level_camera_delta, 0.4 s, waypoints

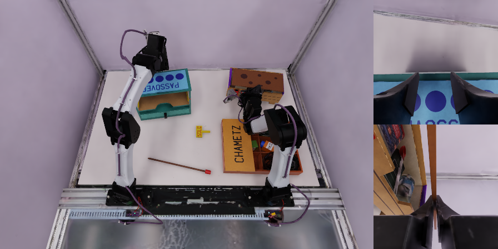R 336 814 667, 17 4 98, 0 -100 4, 6. L -154 702 712, -11 61 78, 99 -1 14, 53. Camera 954, -2 87 49, 100 2 0

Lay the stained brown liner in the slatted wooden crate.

R505512521497500501494 L500500500500500500501
